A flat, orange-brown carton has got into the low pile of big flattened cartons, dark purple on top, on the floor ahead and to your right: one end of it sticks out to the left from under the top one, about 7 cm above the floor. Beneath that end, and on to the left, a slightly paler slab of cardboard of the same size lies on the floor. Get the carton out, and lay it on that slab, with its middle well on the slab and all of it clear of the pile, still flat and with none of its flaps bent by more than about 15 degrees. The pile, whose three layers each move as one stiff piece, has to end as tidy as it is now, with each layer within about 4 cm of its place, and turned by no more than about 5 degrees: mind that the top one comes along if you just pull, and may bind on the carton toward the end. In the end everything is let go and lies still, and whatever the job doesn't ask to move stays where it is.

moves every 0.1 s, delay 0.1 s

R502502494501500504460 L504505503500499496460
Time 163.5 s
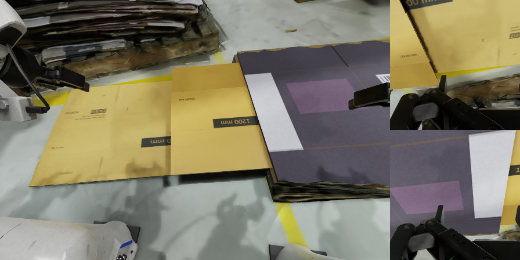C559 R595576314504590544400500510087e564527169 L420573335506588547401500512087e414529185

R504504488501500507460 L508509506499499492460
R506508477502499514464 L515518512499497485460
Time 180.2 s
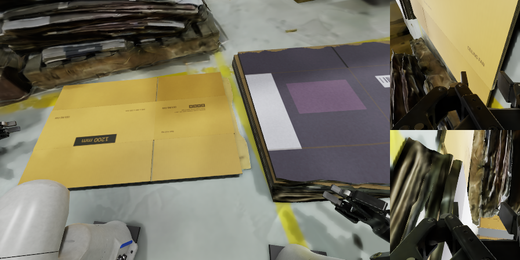C559 R595633281429520567486402514058e595535166 L300641355577540551454589500047e341576255

R514498491499500499524 L512514500496503496535
R508502495499499499515 L514520502496503495526
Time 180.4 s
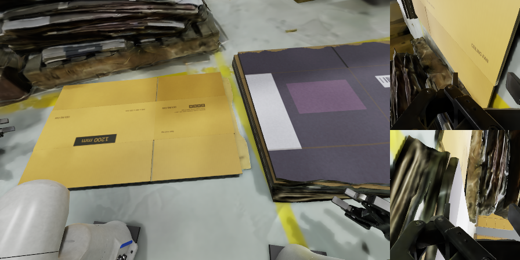C559 R598631278429520568486402513076e593534165 L299638355576540550454589499066e341576255

R507503496499499499506 L515522502496503495516
R508503496 L515522502496503495507
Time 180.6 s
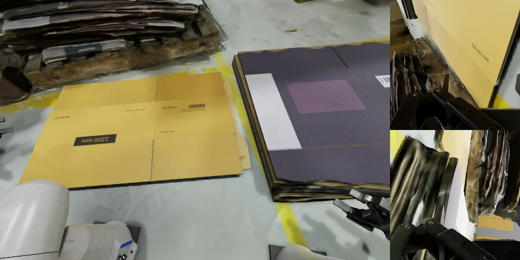C559 R598631278429520568485402513087e592534165 L299637354577540550454589499084e341575255

R507503496 L512521503497502496500
R505503497 L507517503498501497500
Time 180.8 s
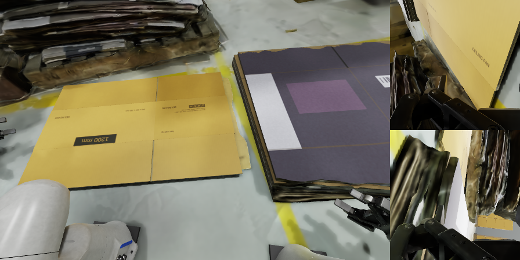C559 R599631278429520568485402513087e592534165 L302639354578540548456590498087e341576256

R503503498 L502510501
R501502499 L499504499
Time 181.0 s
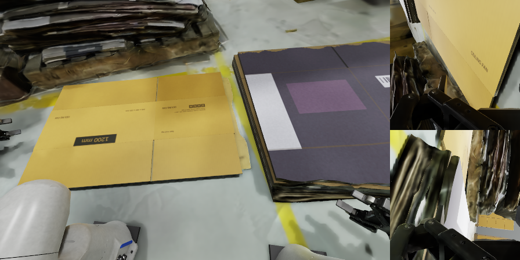C559 R600631277429520568485402514087e593534166 L303642355579538547458591498087e341578257

L497500498
L497498498
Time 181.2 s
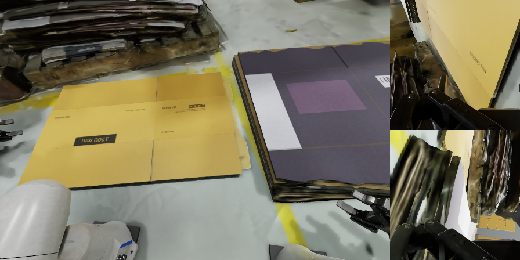C559 R600632277429521567484402514087e593534166 L303643355580538547458591497087e341579258

L499498499
hold
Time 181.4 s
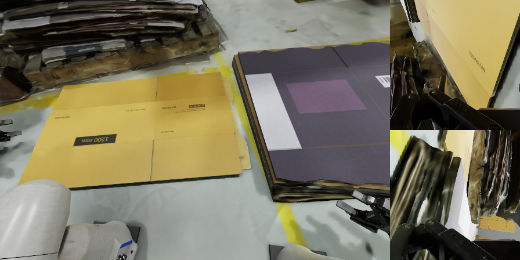C559 R600632277428521567484402514087e594533166 L302643355579538548458591497087e341579258

L502499500
L502499500
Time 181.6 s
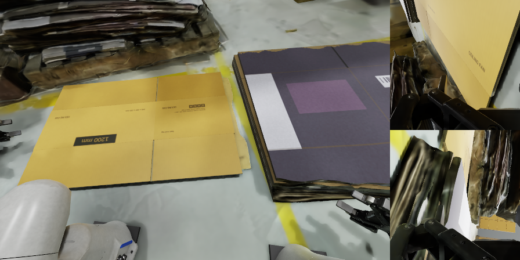C559 R600632277428521567485402514087e594533166 L303643355579538547458591497087e341579258

L502499500
hold
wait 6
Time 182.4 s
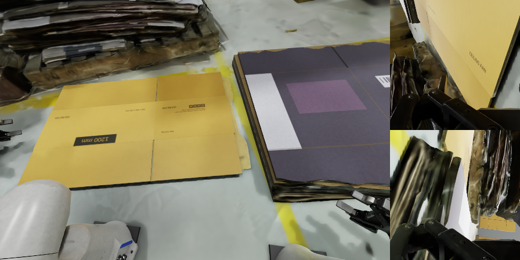C559 R600632277429521567485402514087e594533166 L303643355580538547458591497087e341579258

hold
hold
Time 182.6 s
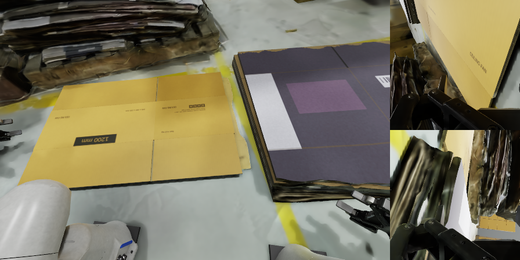C559 R600632277429521567485402514087e594533166 L303643355580539547458591497087e341579258

hold
hold
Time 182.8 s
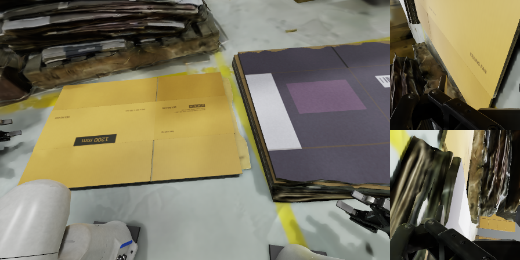C559 R600632277429521567485402514087e594533166 L303643355580538547458591497087e341579258

L499501502
L499500502
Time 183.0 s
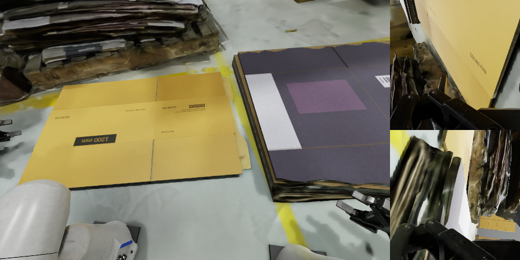C559 R600632277429521567484402514087e594533166 L303643354580538547458591497087e341579257

hold
hold
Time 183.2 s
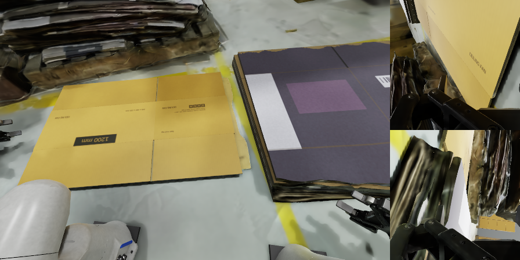C559 R600632277429521567484402514087e594533166 L303643355579539547458591497087e341579257

hold
hold
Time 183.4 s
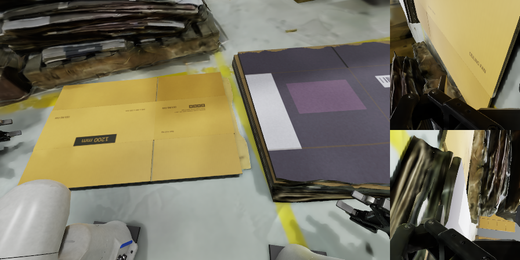C559 R600632277429521567484402514087e594533166 L303643355579539547458591497087e341579257

hold
hold
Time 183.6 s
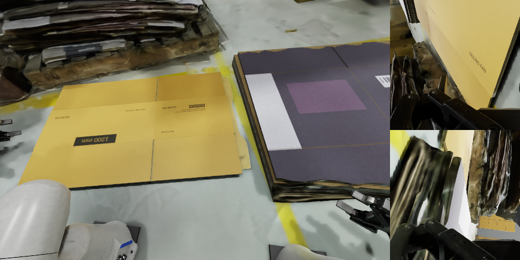C559 R600632277429521567485402514087e594533166 L303643355579539547458590497087e341579257

hold
hold
